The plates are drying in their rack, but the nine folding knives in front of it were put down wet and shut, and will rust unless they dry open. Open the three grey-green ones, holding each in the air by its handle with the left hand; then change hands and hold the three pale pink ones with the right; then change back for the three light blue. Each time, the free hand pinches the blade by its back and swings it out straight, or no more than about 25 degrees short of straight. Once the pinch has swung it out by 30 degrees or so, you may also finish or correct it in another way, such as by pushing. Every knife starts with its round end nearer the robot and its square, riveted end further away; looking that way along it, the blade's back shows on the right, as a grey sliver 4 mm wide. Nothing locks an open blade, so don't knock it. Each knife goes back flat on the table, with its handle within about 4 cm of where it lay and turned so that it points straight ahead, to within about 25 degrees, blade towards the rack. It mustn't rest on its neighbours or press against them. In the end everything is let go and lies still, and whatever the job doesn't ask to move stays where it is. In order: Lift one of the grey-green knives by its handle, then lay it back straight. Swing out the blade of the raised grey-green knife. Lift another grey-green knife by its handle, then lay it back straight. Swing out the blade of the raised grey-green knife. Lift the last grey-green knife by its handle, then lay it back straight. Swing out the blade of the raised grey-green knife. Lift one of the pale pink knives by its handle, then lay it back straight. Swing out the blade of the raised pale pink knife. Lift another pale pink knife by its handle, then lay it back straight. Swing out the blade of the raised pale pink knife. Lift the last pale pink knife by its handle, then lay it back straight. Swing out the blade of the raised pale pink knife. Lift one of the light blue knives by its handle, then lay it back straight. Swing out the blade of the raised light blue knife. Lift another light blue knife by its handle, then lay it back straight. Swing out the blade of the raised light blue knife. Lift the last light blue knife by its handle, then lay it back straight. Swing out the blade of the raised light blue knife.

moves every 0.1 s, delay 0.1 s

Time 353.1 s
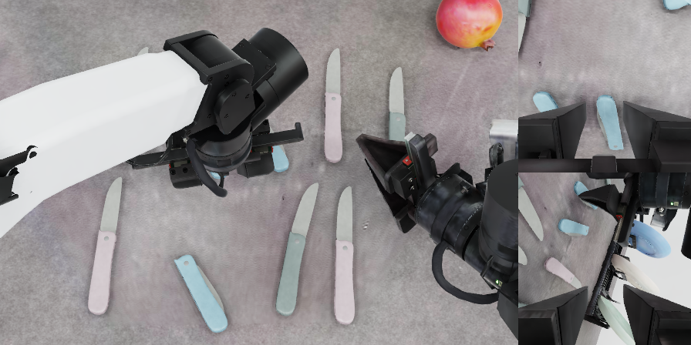C565 R530652326443535574469407520034 L493675329497599517402500481035

R498484511511500514500
R498485510511500514500
R496483506509499509500
R497484504509499509500
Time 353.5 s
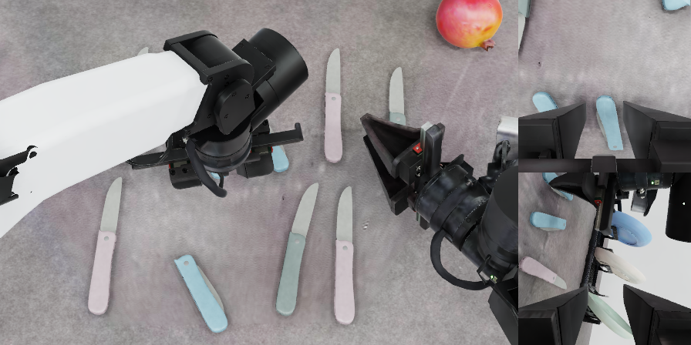C565 R530650330442521579483402513034 L493675329497599516402500481035

R497487505509501511500
R498487506511502514500
R499485503510501510500
R498484501507500505500
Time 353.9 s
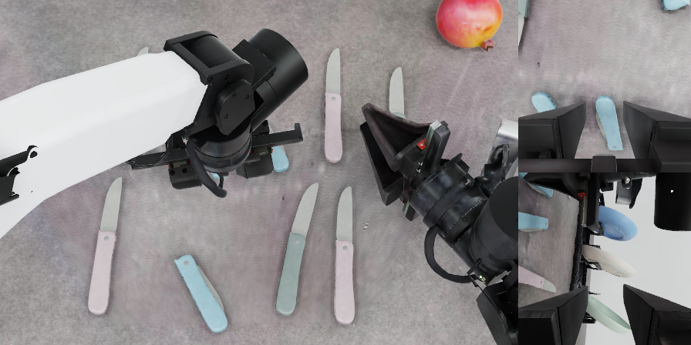C565 R530649333442508581496400507034 L493675329496599516402500481035

R498487502505500502500
R498493502
R498494501
R497494499
